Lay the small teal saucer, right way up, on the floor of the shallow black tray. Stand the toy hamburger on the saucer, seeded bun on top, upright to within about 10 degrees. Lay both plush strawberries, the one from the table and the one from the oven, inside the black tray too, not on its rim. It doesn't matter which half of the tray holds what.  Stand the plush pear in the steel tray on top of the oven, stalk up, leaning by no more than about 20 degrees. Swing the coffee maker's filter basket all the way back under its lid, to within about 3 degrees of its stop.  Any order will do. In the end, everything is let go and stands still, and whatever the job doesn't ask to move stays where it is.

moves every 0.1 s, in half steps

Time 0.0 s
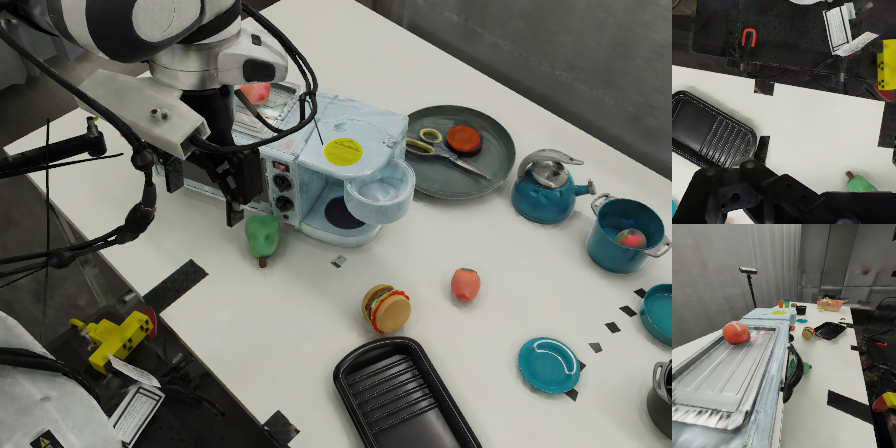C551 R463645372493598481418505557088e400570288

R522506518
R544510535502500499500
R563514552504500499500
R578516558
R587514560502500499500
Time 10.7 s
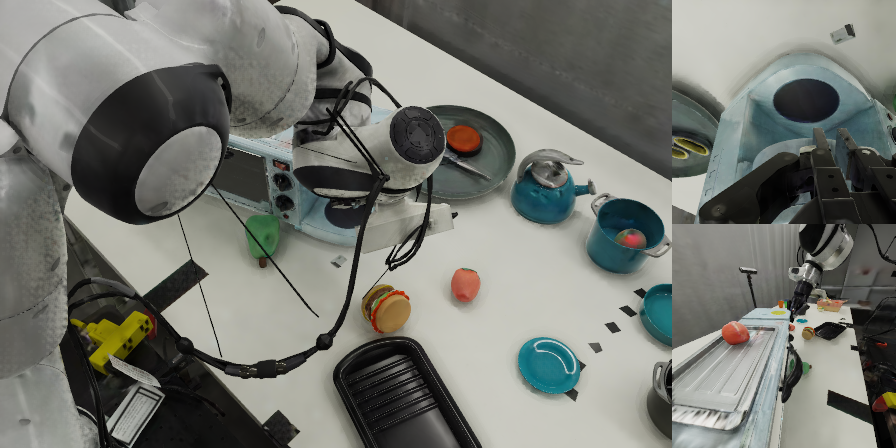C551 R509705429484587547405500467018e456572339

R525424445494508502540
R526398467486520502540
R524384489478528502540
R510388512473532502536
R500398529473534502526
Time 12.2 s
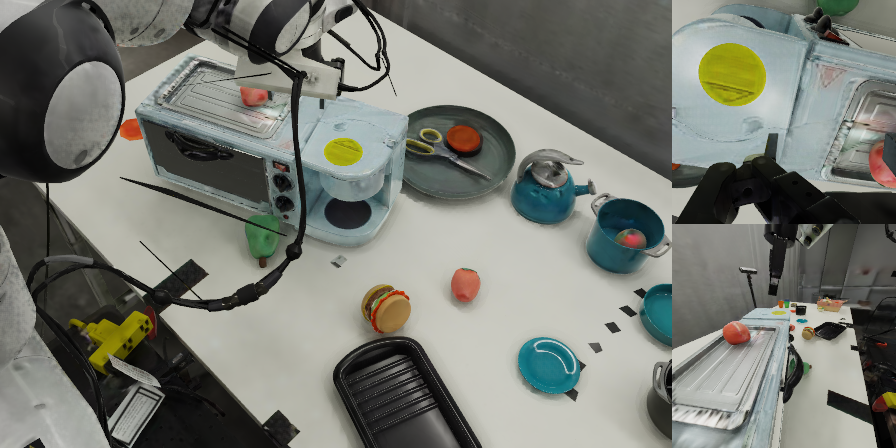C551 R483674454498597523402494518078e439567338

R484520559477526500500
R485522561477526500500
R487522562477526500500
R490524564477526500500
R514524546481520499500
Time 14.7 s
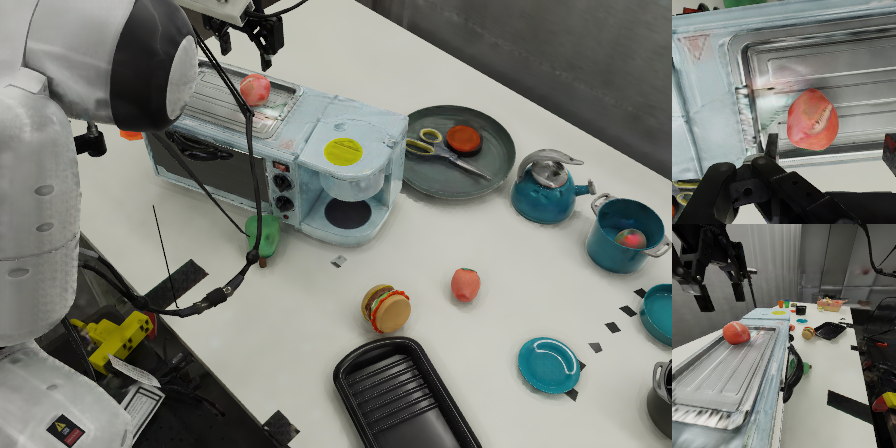C551 R463676478500600500413500550078e445581362

R515508502
hold
R498494499
R495494497
R494496495
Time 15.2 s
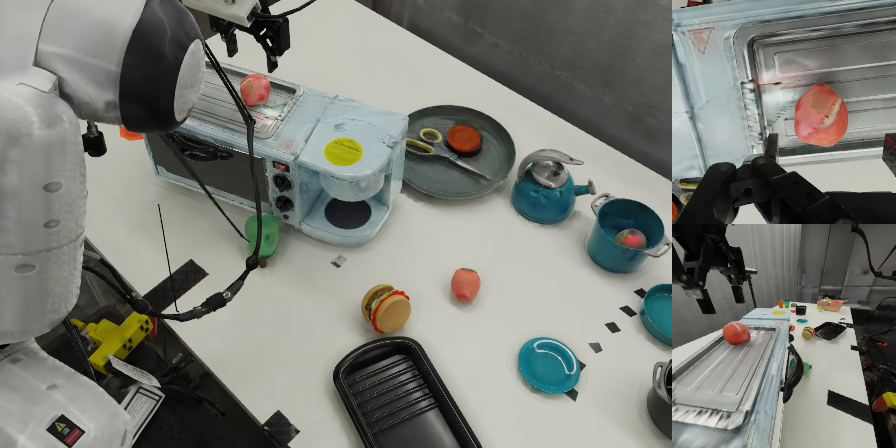C551 R464677479500600499413500550078e446582364

R494498495
R496498495
R498498494
R500498494
R500498494
R500498494
R500518494
R500540494
R501554496
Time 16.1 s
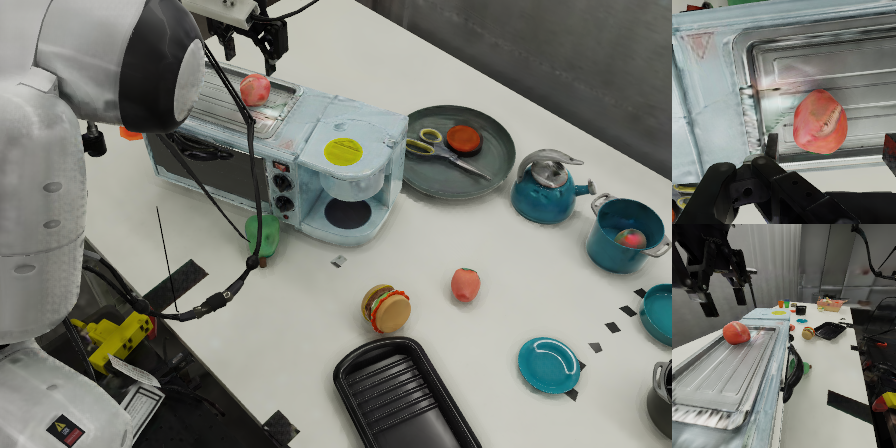C551 R463679477499600498413500549078e446582364

R502558501
R506556507
R508542512
R508538514506502498500
R508532514506502498500
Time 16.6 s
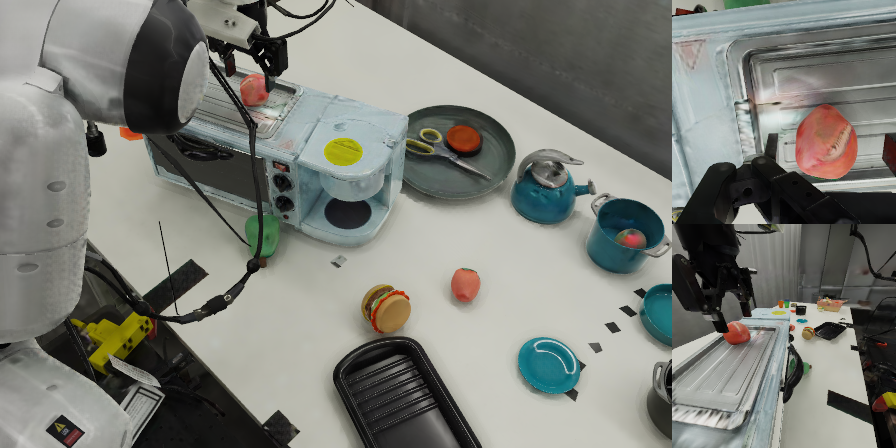C551 R463685476499600498413500548078e446583364

R508532514506502498500
R508532514
R508534514
R508534514
R508530514
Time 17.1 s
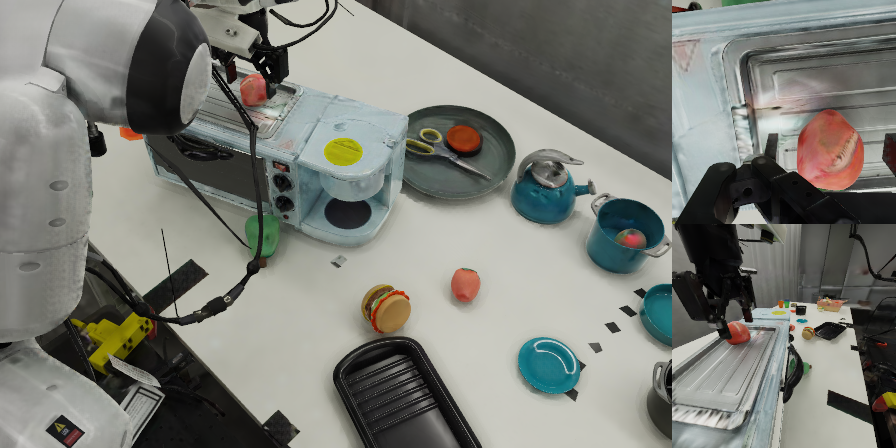C551 R463689476499600498412500548078e447584365

R506524515
R507518517
R507516517
R507514517
R507514517
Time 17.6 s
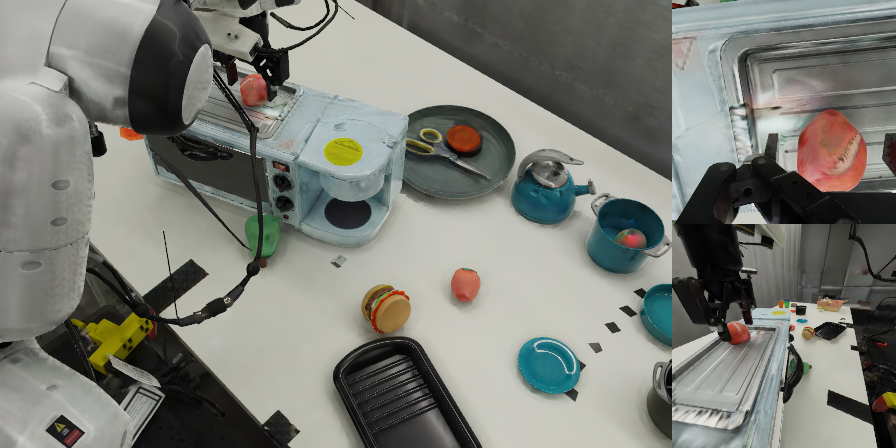C551 R463690476499600499412500548078e447584365

R506514513
R503510510
R502504506
R499500504
R499496502
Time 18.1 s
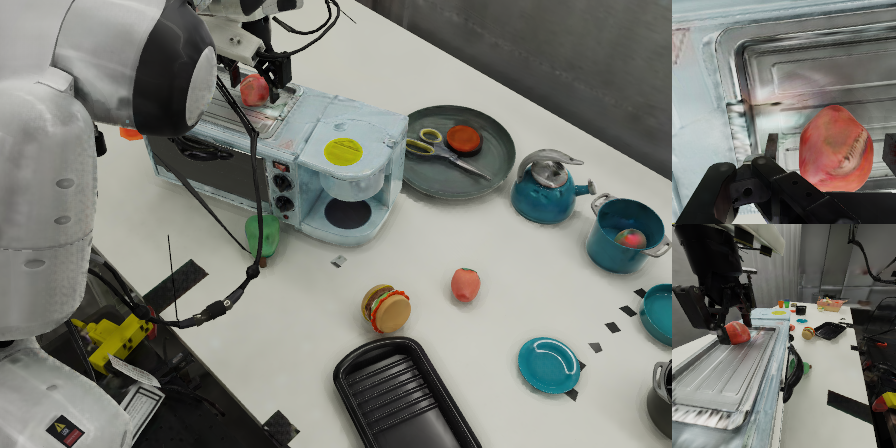C551 R464692477499600500413499549078e447585366

R499496502
R499496502
R501496502
hold
hold
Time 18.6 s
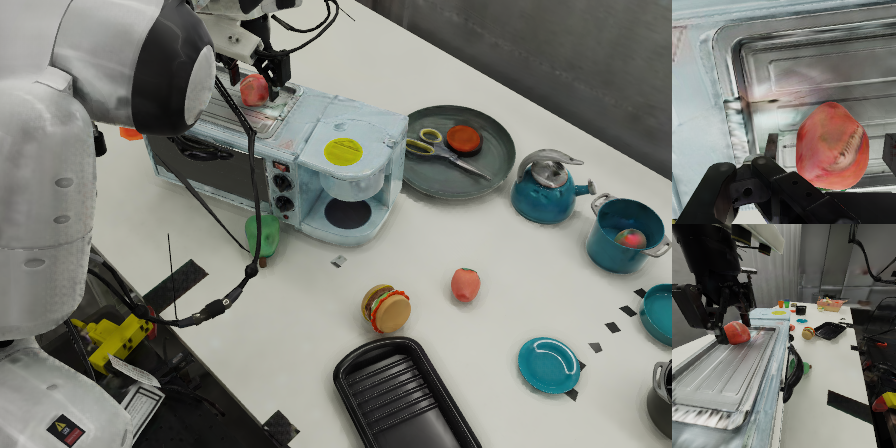C551 R464692478500600500413499549078e447585366

hold
hold
hold
R499500496498500501460
R499500496498500501460
R499500496498500501460
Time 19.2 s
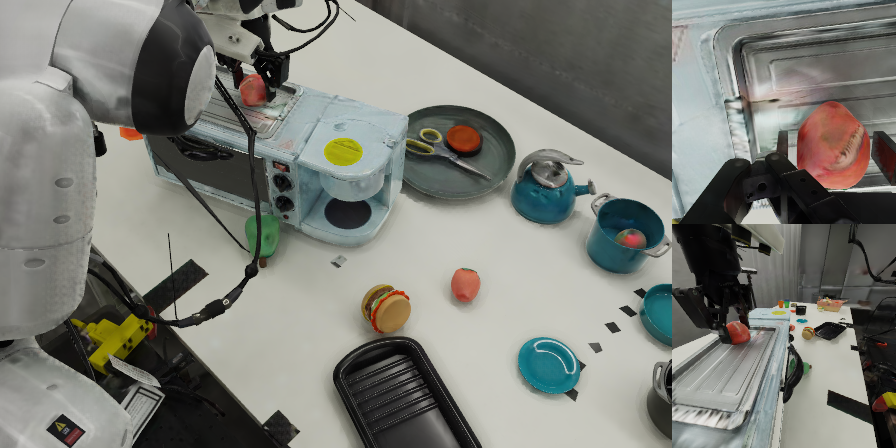C551 R464692478500600500413500549064e447585366

R499500498498500501460
R499500498500500500460
R500500500500500500460
R500500500500500500460
R500500500500500500460
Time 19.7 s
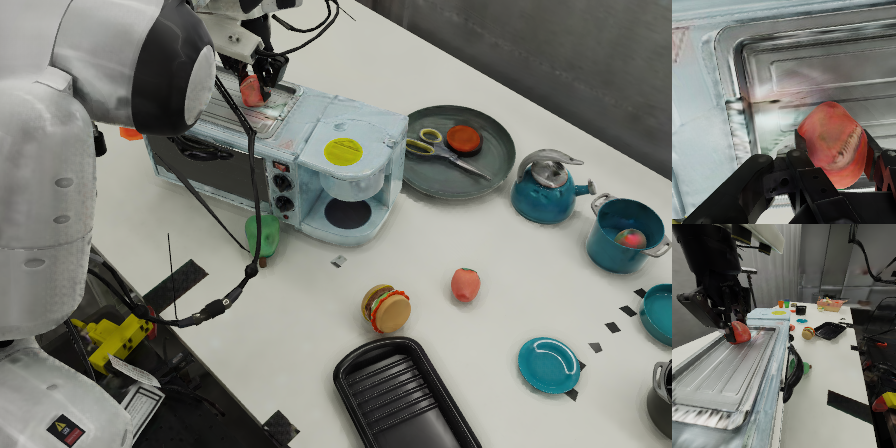C551 R464692478500600500413500549041e447585366

R500500500500500500460
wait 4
R501466496
R502430493
R507426469500504500490
R512432442500508500490
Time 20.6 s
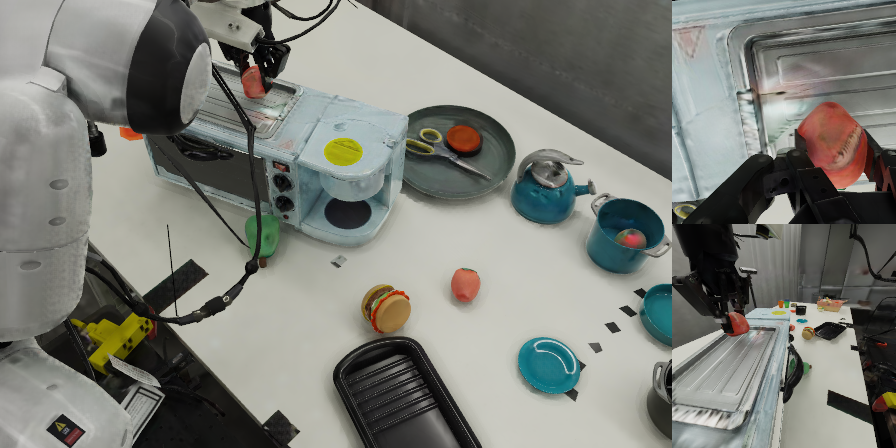C551 R465685477501600500413501550041e446583364

R517454416501514502490
R521474396501518504490
R522486385501518504490
R522490383503520503490
R519490386505520503490
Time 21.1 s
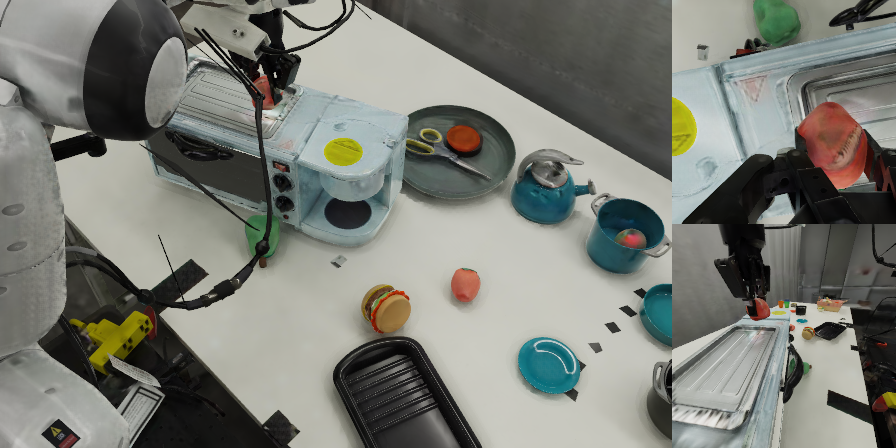C551 R471681462501600497418502558041e444575354

R517490387507520502490
R517488389507520502490
R517488389506520500490
R518490391506520500490
R518492392508518500490
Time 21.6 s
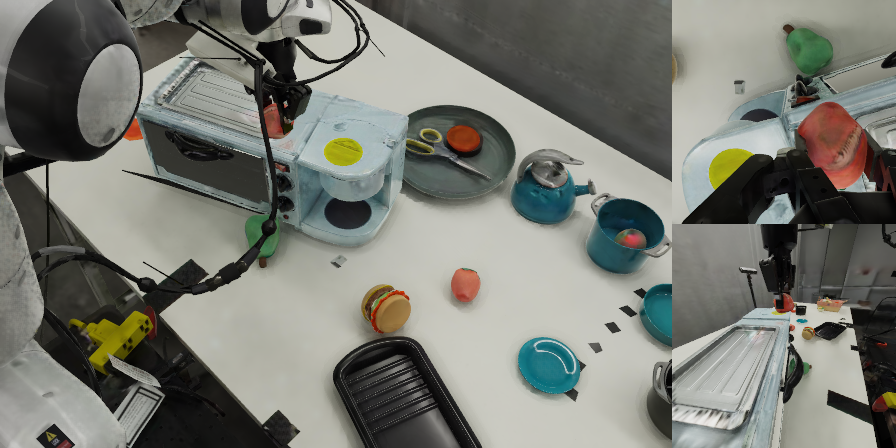C551 R477680444500600496426503567041e439568342

R521498396509518502490
R522502398509518502490
R526508403508518500490
R529514406508516500490
R530520412508516500490
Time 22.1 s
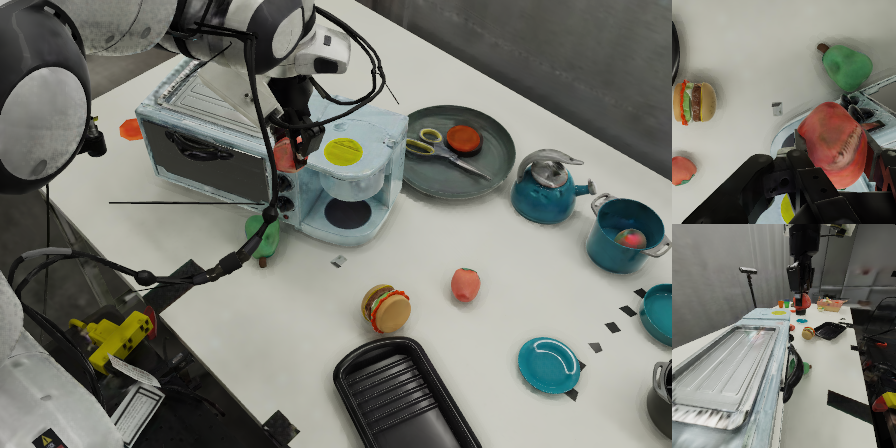C551 R483682427501600496434503575041e435565333

R531524414509516502490
R534530419509516502490
R535534421508516500490
R538540424508516500490
R539542428508516500490
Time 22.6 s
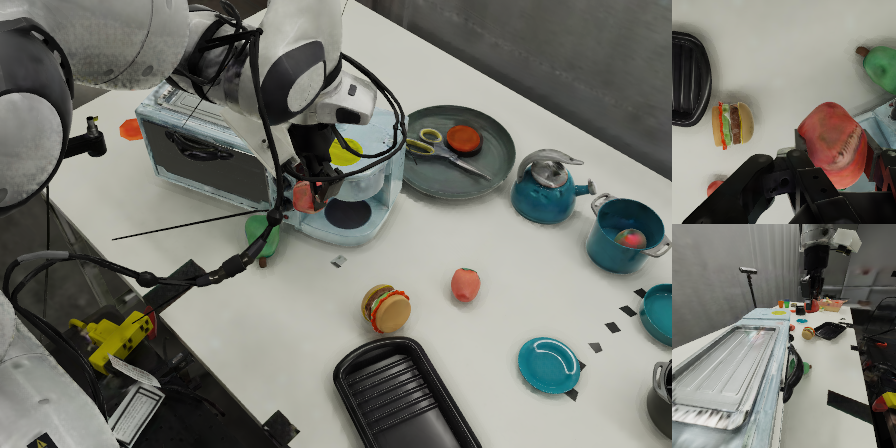C551 R491689413500600496444503583041e434564329

R542544429508516500490
R542546431508514500490
R545548433508514500490
R545550433506514498490
R545554434506516498490
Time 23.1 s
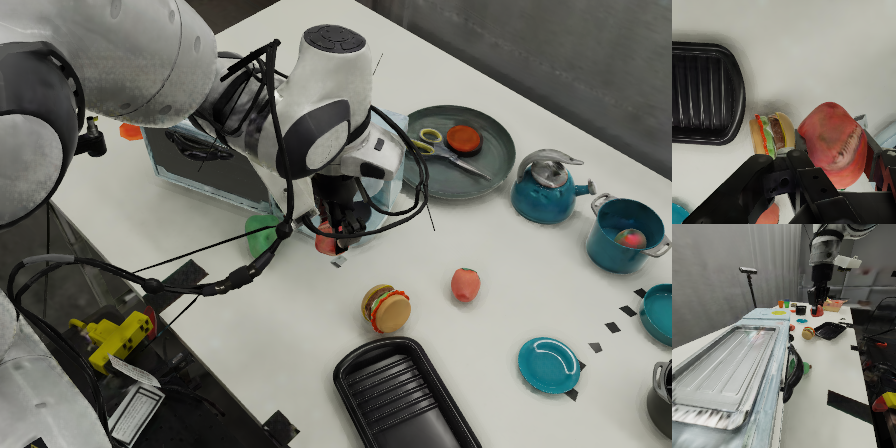C551 R500697400500600497453502588041e437564328

R548556436506516498490
R550556435506514498490
R552556435506514498490
R552556435504514499490
R552556435504514499490
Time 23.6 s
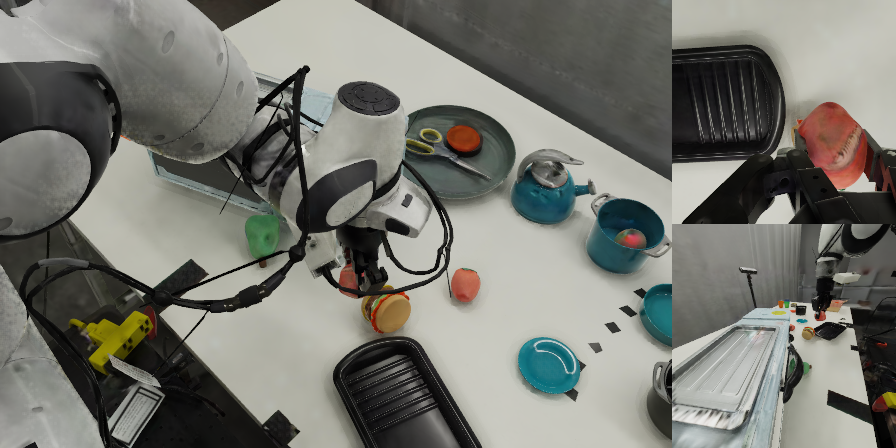C551 R509707387499600498464502593041e443565329

R552556437503514497490
R552556437503514497490
R552556435503514497490
R554556434503514497490
R552558435505514496490
